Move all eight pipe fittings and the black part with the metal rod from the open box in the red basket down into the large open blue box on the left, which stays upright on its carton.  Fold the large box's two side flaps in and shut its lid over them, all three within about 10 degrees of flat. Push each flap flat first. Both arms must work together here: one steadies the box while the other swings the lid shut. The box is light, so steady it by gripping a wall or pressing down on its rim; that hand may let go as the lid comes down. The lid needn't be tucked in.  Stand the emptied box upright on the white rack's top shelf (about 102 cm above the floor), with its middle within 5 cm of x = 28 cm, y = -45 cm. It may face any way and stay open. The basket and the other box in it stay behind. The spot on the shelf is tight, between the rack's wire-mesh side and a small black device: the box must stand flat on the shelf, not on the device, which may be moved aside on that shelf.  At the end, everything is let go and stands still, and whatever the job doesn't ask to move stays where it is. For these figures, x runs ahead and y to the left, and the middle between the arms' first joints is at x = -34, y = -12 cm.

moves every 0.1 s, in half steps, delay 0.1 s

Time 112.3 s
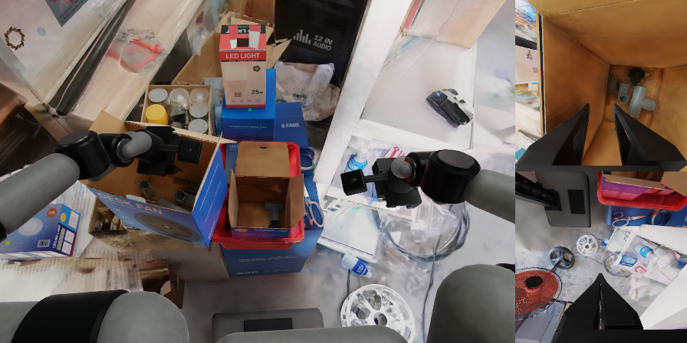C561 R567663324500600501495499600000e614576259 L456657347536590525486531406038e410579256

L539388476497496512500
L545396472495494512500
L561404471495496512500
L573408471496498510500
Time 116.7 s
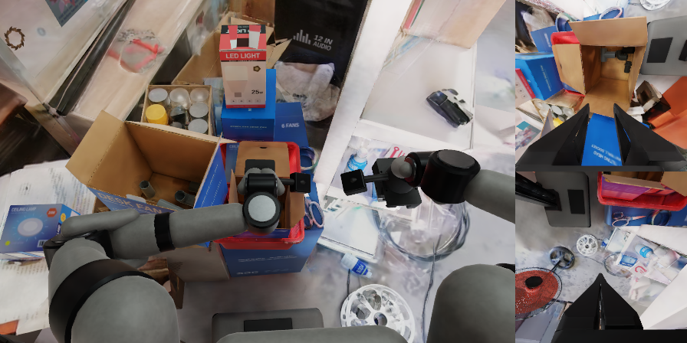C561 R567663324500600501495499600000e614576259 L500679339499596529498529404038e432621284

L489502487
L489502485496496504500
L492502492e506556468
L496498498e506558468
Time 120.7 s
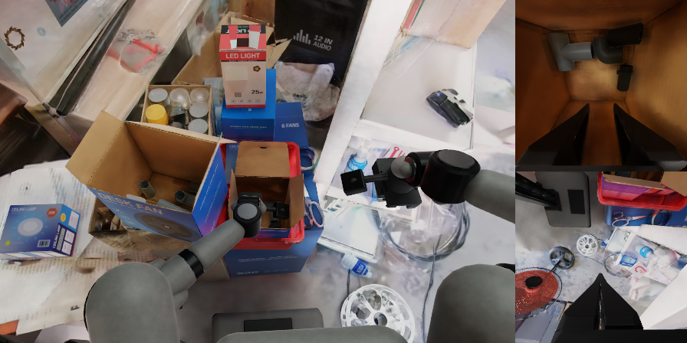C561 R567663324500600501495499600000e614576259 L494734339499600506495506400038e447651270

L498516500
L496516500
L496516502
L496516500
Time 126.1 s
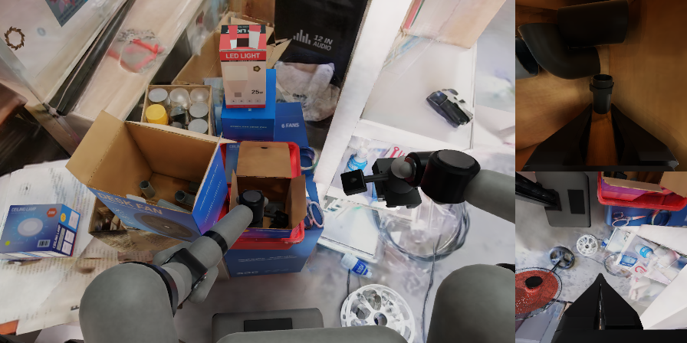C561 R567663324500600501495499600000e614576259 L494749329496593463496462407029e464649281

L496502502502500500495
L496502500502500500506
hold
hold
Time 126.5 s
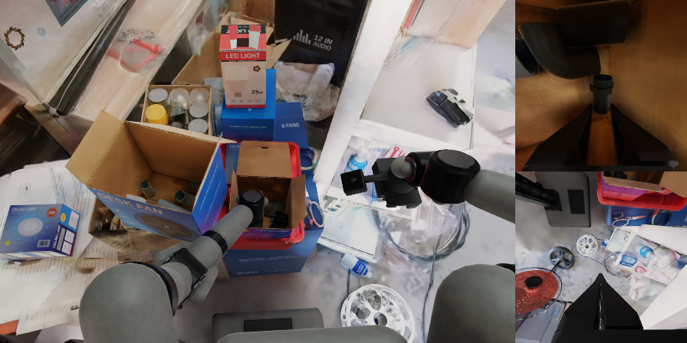C561 R567663324500600501495499600000e614576259 L494749329496593463496463407029e464649281

hold
hold
L494488500
L488474499500500502500
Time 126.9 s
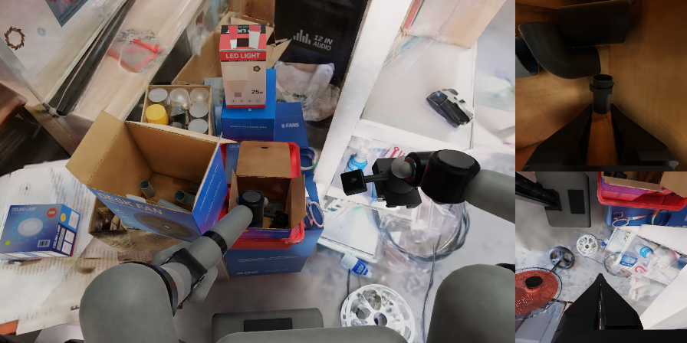C561 R567663324500600501495499600000e614576259 L494749329496593464496463407029e463649281

L488462503508500504500
L490458510518500507500
L491462518526500509500e456488492
L487470521529500511500e464488492
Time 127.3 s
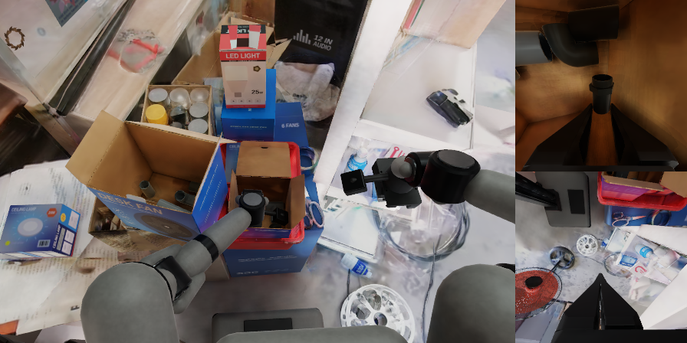C561 R567663324500600501495499600000e614576259 L492742331493596474497473404029e456649277

L487462529534500508500
L488454535536500506500
L491448530534502504500
L493444526532502502500
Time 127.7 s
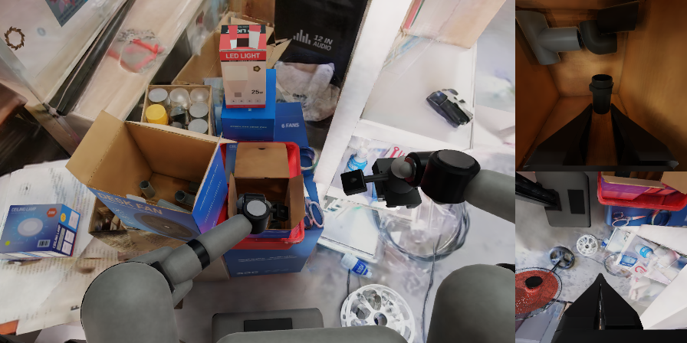C561 R567663324500600501495499600000e614576259 L491734337488599498498498400029e449647275

L497434526532500500500
L499430522532500500500
L505432518534498502500
L507434518536494502500
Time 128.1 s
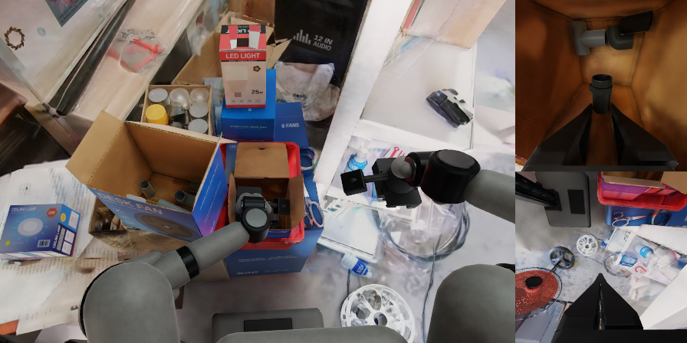C561 R567663324500600501495499600000e614576259 L491721342488597522498522402029e442646272

L507424518536494502500
L505414518536496502500
L505408514526508501500
L503402516518520499500
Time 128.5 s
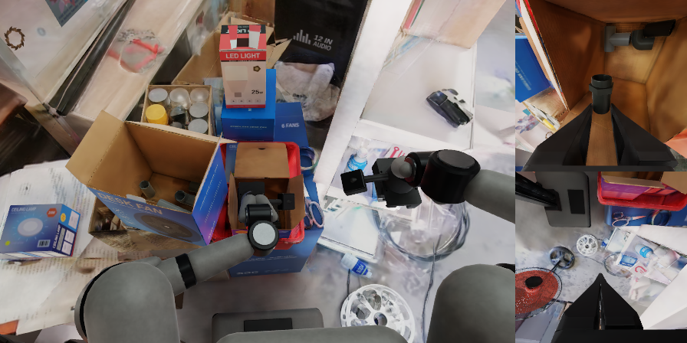C561 R567663324500600501495499600000e614576259 L492706344486588545500545411029e439643271

L502388508506516502500
L502382496496508506500
L504372490490504508500
L504364492491506512500e489384562
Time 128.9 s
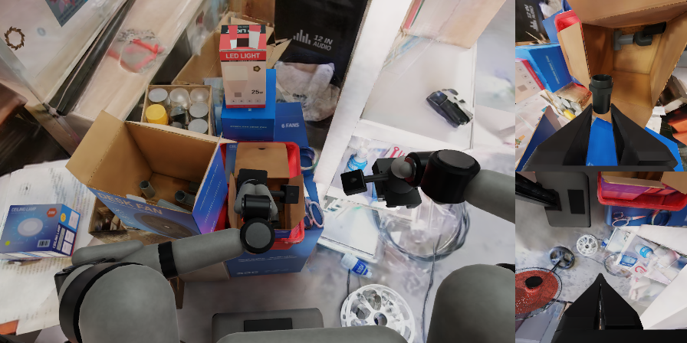C561 R567663324500600501495499600000e614576259 L493685343489587547492546412029e432630277

L497368484487506515500
L499370478483506517500
L493370478481504521500e522300543
L493364480481506525500
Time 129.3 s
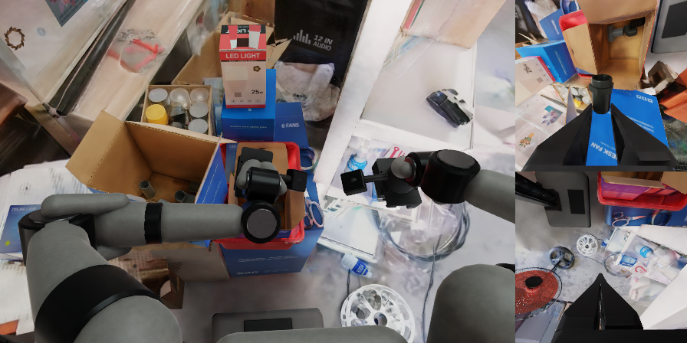C561 R567663324500600501495499600000e614576259 L492661338480591536485534407029e432603287

L495364482481506525500
L489376475477506529500
L477384479477504531500
L471386485479500531500
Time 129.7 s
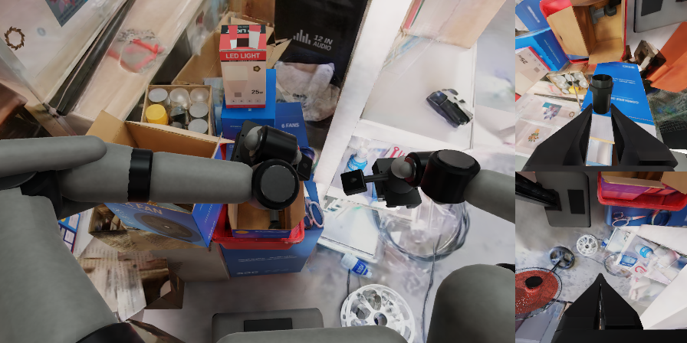C561 R567663324500600501495499600000e614576259 L489637333465591522478514404029e438568285

L452390490481496531500
L440394495481496531500
L418420504481494525500
L403438515485492521500
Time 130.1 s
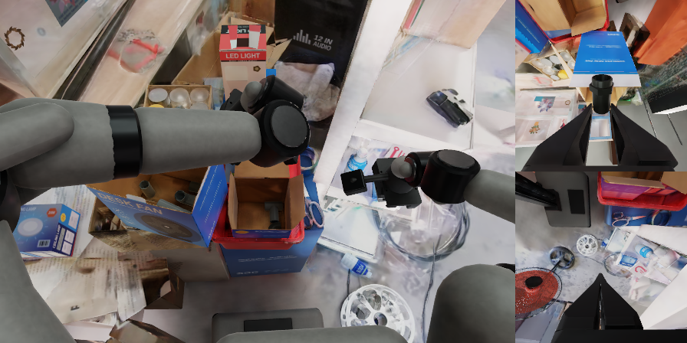C561 R567663324500600501495499600000e614576259 L479618332446584508478495403029e445547273

L389478523491494512500
L382504530
L388538539508504494500e459512472
L394560541515508489500e457518474
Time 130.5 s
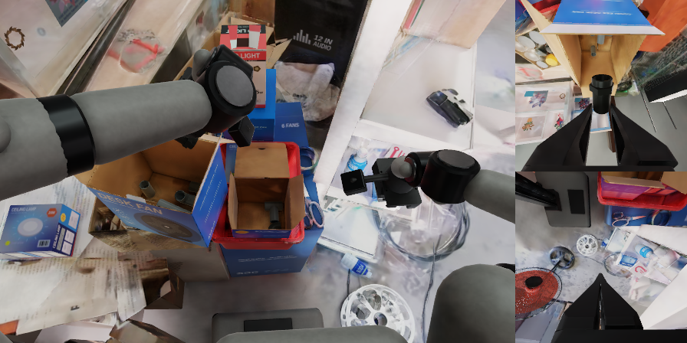C561 R567663324500600501495499600000e614576259 L457615338441580505479491403029e442544264

L418576534519514485500
L432582539523518483500
L443606525517518483500
L457620516515518483500
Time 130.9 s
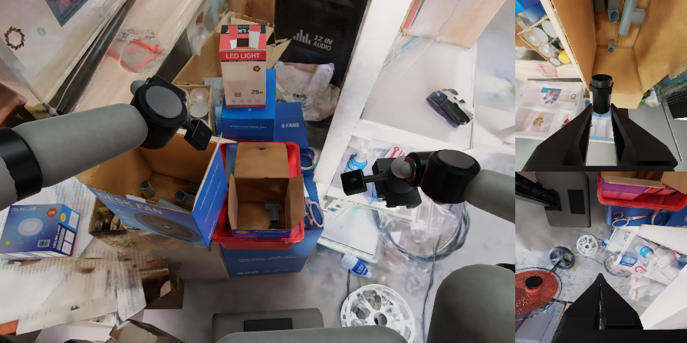C561 R567663324500600501495499600000e614576259 L441630347451584525469510405029e433550261

L475622513513516487500
L482624507511516488500
L488626503506512492500e472568535
L490624502504506494500e478574539
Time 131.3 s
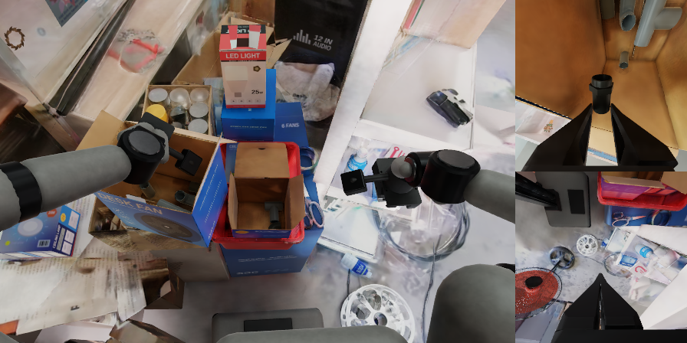C561 R567663324500600501495499600000e614576259 L436654351464585539459523412029e426560265

L496614498
L498606496
L510580502500504500500
L508560508
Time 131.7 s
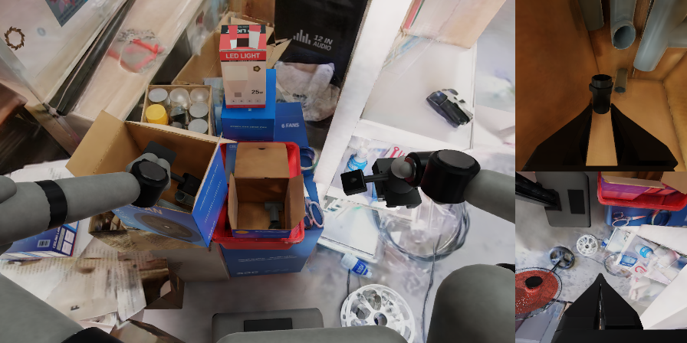C561 R567663324500600501495499600000e614576259 L434676350466585541459526413029e423573272

L502538510
L499522514504500502500
L504510510504500502514
L504502508500500500512
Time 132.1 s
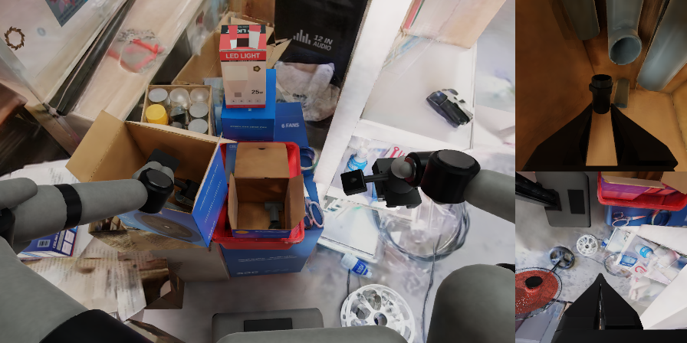C561 R567663324500600501495499600000e614576259 L433683351466584543458527413030e424579276

L504500504498502500508
L502498504
L504500502
L504500502
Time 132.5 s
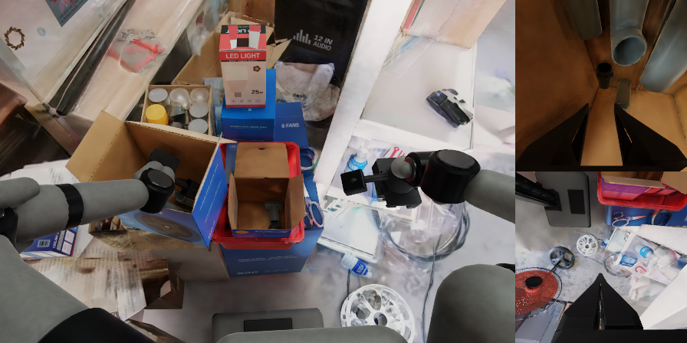C561 R567663324500600501495499600000e614576259 L434683352466583543458527414040e424579276

hold
hold
hold
hold
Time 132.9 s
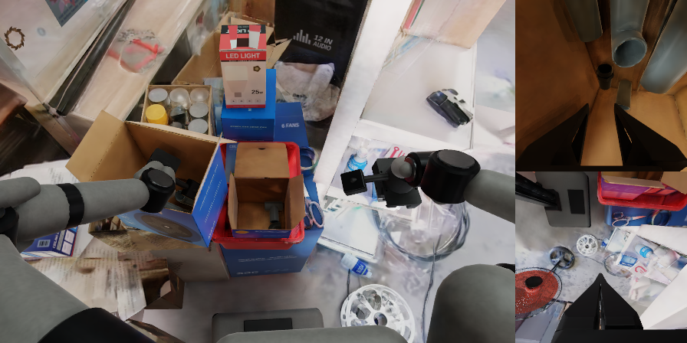C561 R567663324500600501495499600000e614576259 L434683352466584543457527414040e424579276

hold
R494510508498486500540 L498468508504500500500
R485522515496472500540 L493436514506498502500
R479528519494464498540 L494408510
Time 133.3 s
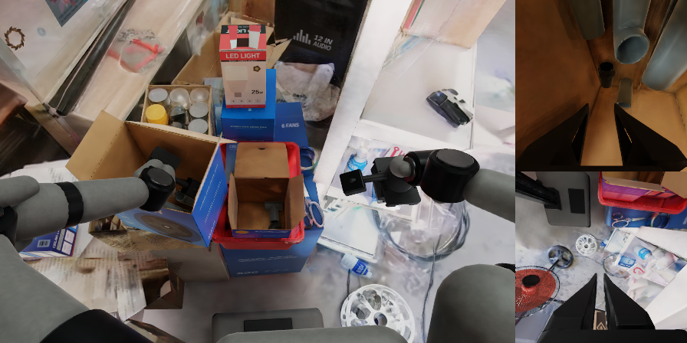C561 R567664325500600501489499599021e614577260 L434680353466583544457528414040e424577275

R477526519494464498540 L490404500
R477520523494464498527e488518533 L485404481495492486500
R477518527496464498512e486516535 L475406469489486475500
R473512529496464496500 L468400466489484471500
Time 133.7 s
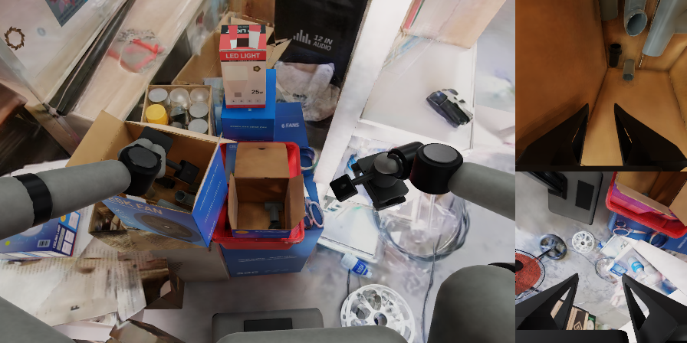C561 R563670330502600497464504593070e613583266 L433662352469586541460528413040e422567266

R469512529496464496500 L470402465489484469500
R468512533496464496500 L472406455490484467500e478476407
R469512531496464496500 L470410449490484467500e482484407
R463514526496464494500 L465418438488484467500
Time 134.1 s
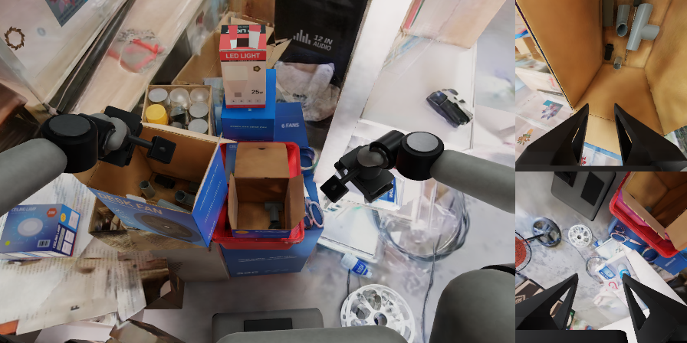C561 R557672335506600495442507581070e610588273 L429642346485594532475528407040e419559249

R461514526496464494500 L463426430488484467500
R457514528496464494500 L457430426490484465500
R455514530498464492500 L450436420492482466500
R449516526498464492500 L442460411492482466500
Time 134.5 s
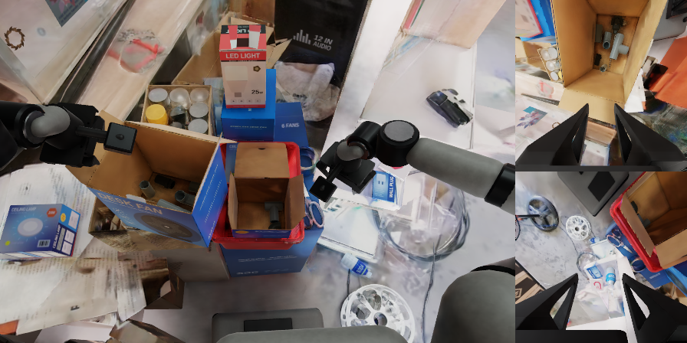C561 R549675341512599495424512564070e605594282 L423627332506597522489523403040e418557233

R447514524498464492500e454514548 L442476407492484466500
R445516523498466490500e448508550 L442494415494484468500
R441514525500464490500 L446506423493486470500
R433516521502462490500 L457518438495488474500
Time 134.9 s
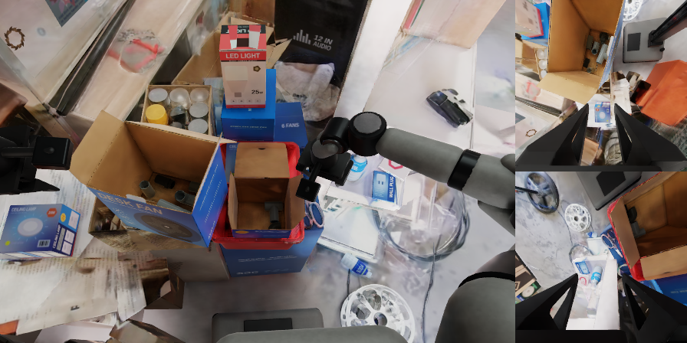C561 R539678346518598497412518544070e596598291 L412622316526595519502519402040e419558219

R433524515501464488500 L464520450497490478500
R432532509501464488500e428508543 L476514465499494482500
R428536507503464488500e422502540 L479508475501496484500
R424536508504464490500 L489506485500496490500
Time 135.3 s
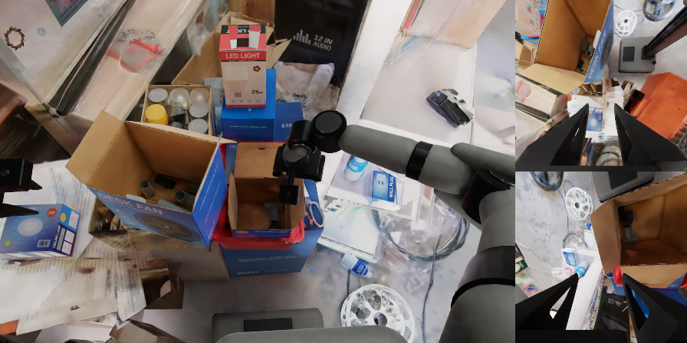C561 R527684348527596503406525522070e583602299 L406625307538591519509517402040e419559217

R421534510506468492500 L494506490
R440538501504474494500 L500504494
R456544490500480494500e447510514 L500502496
R480544493500488496500e462502508 L502502496
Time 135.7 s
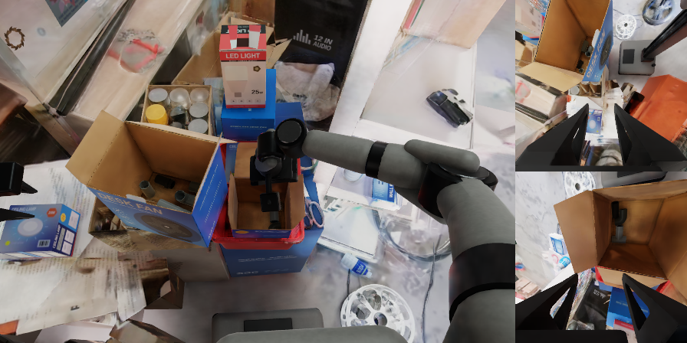C561 R514691350531594512405530504070e571606304 L405625306539590520510517402040e419559217

R496534506504494496500 L502502496
R497512512 L500502496
R498506502
R496502498
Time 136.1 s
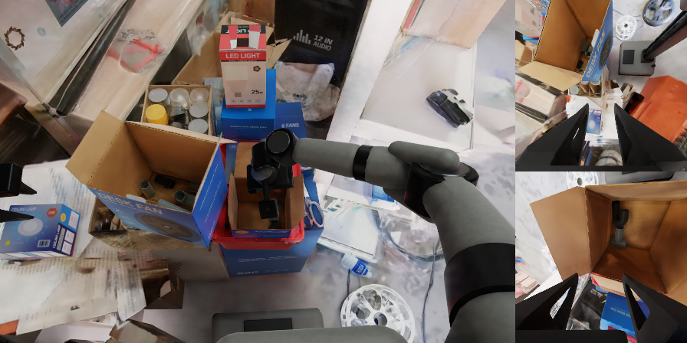C561 R513696350533593515406533501070e566606305 L405625306540589520511517402040e419559216

R498504500
hold
R498502500
R500502500
hold
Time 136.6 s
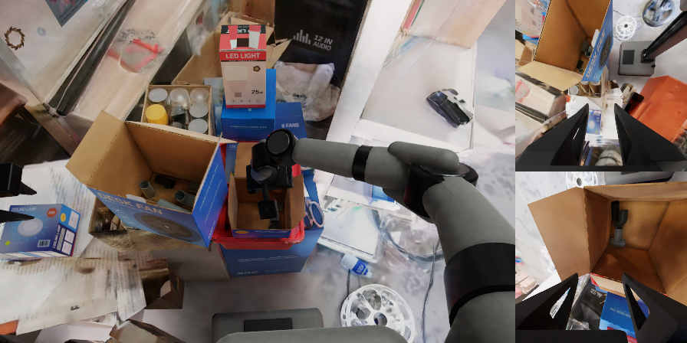C561 R513696350532593515406533500070e566607304 L405625306540589520511517402040e419559216

hold
R490524498498498508500
R480546495495498516500
R480566495495496518500
R482570507499494518500
R486548507499496514500
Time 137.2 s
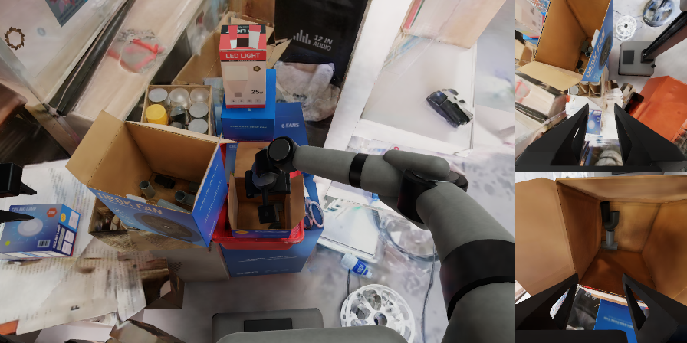C561 R510706350523596515403523498070e565612304 L405625306540589520511517402040e419559216

R491548512503496512500
R489556524509494512500
R495546516506498508500
R494550504510498504500
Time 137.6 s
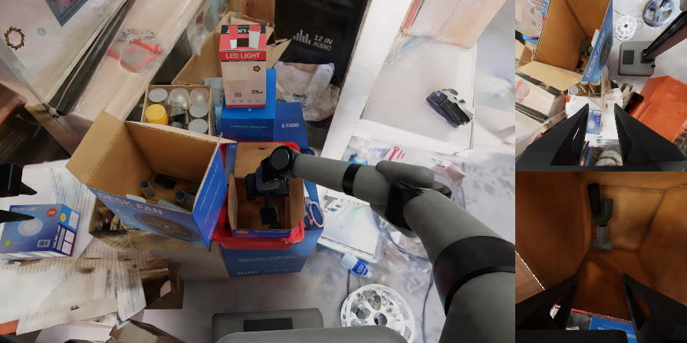C561 R509717354515597519401516496070e562618303 L405625306540589520511517402040e419559216

R488554509518498505500
R492540506512500503500
R498542492512504493500
R500542500521508485500
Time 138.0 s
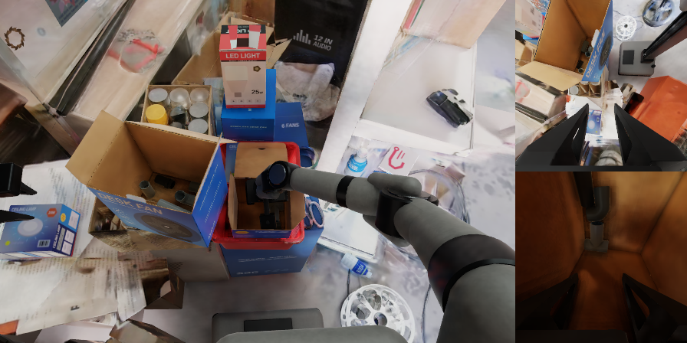C561 R508725357512595529401514497070e559623301 L405625306540589520511517402040e419559216

R501540488513506487500
R502530492506504490500
R506530494505502488500
R508532492503504488500
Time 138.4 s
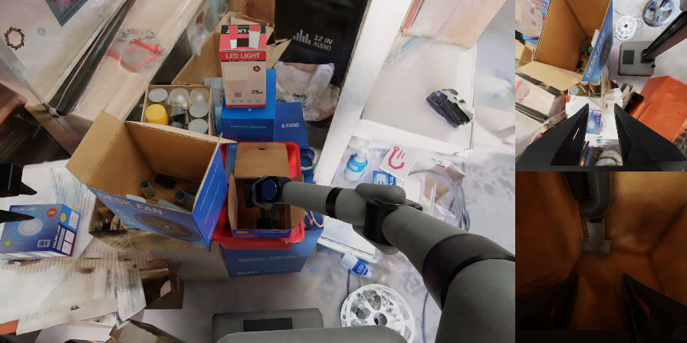C561 R508731358521591537402521503070e555627299 L405625306540589520511517402040e419559216

R504524492500502492500
R506518492500502494500
R510516492
R512514495498502494500
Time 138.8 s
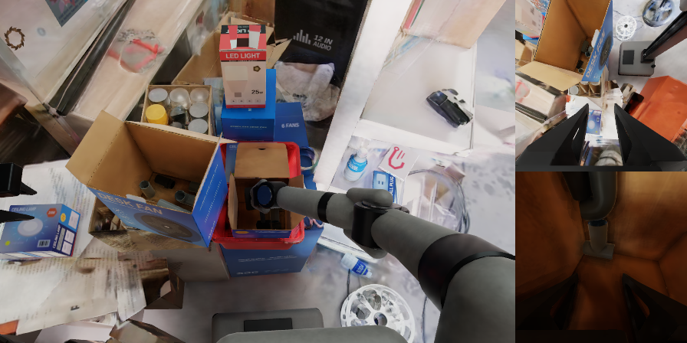C561 R509734358525589539403526504070e551629299 L405625306540589520511517402040e419559216

R514514495498502494500
R512512495
R512512497498500496500
R514512497
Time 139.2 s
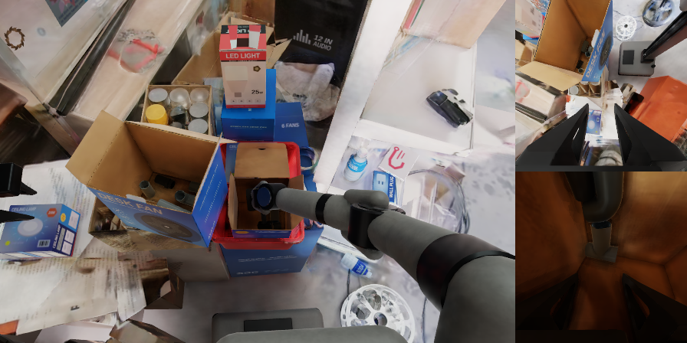C561 R511736358528588539404529504070e549630298 L405625306540589520511517402040e419559216

R506508496
R500504496
R500502496
R500502496
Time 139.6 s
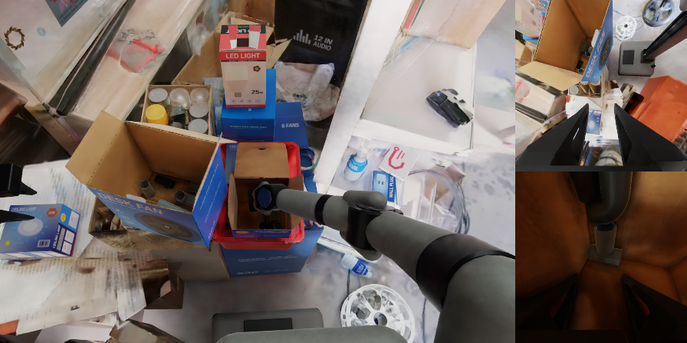C561 R512737358529587539405530504070e548630298 L405625306540589520511517402040e419559216

R502502496
R502502496
R500502496
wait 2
R502512496498498496500
R502522494496496494500
R500526494
R498524494
R496522494
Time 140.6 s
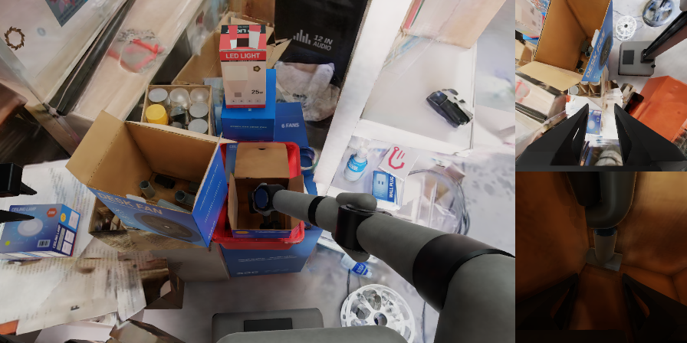C561 R513740358530587538405532502070e543631298 L405625306540589520511517402040e419559216

R498522492
R498522490498502502500
R499524488
R501526488
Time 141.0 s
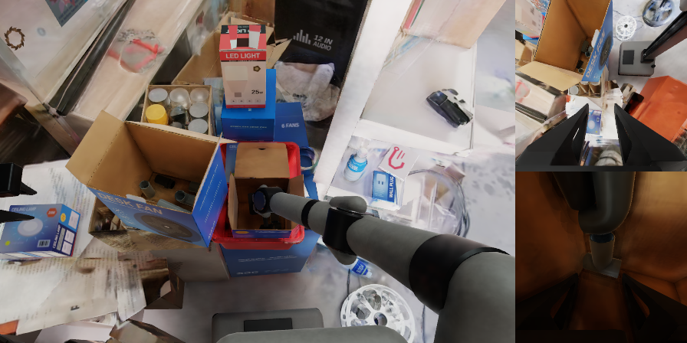C561 R513743358530587538405532503070e539632297 L405625306540589520511517402040e419559216

R503524488
R501520488
R503518488
R504518490
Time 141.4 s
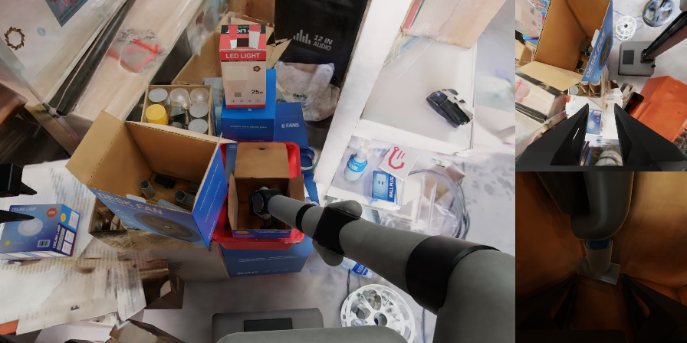C561 R513746358530587538405531503070e536634296 L405625306540589520511517402040e419559216

R504514494498498500495
R506512498500498498495
R506508500500500498492
R506506498500500498492
